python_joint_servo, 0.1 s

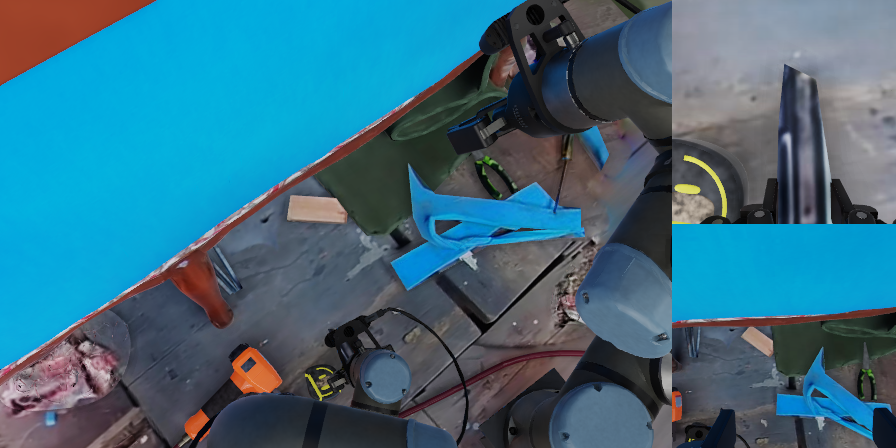R joints -74 -55 -112 -78 83 15, 374 -368 626, 46 -1 -89, -1 -100 0, 87. L joints -137 -141 -121 2 99 -41, 295 -143 20, 26 -3 -97, -10 -99 1, 36. Camera 153 0 1268, 30 -21 -93, -57 -82 0
right.servo_j([-1.286, -0.954, -1.951, -1.363, 1.454, 0.266])
right.gripper.move(0.087)
left.servo_j([-2.392, -2.459, -2.118, 0.037, 1.731, -0.710])
left.gripper.move(0.036)

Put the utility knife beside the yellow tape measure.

left.servo_j([-2.392, -2.467, -2.114, 0.043, 1.730, -0.710])
left.gripper.move(0.000)
